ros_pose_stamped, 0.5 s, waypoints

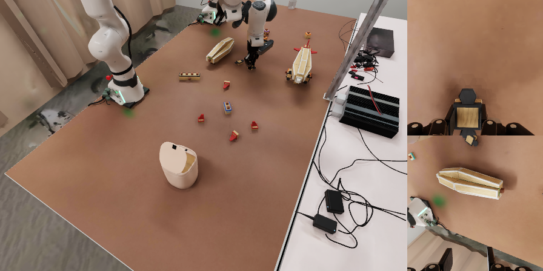R 353 -151 350, -49 47 -74, -9 -87 -49, 44. L 503 12 34, 3 2 -100, -23 -97 -2, 31. Camera 861 -1146 848, -33 52 -78, 87 50 -3
right_pose: {position: {x: 0.3533, y: -0.1512, z: 0.3505}, orientation: {x: -0.931, y: -0.024, z: 0.256, w: 0.258}}
right_gripper: {position: 0.0441}
left_pose: {position: {x: 0.5026, y: 0.0122, z: 0.0341}, orientation: {x: -0.993, y: 0.116, z: -0.012, w: 0.009}}
left_gripper: {position: 0.0312}

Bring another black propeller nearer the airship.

right_pose: {position: {x: 0.3533, y: -0.1513, z: 0.3505}, orientation: {x: -0.931, y: -0.024, z: 0.256, w: 0.257}}
right_gripper: {position: 0.0442}
left_pose: {position: {x: 0.5061, y: 0.0071, z: 0.0154}, orientation: {x: -0.994, y: 0.105, z: 0.000, w: -0.001}}
left_gripper: {position: 0.0003}
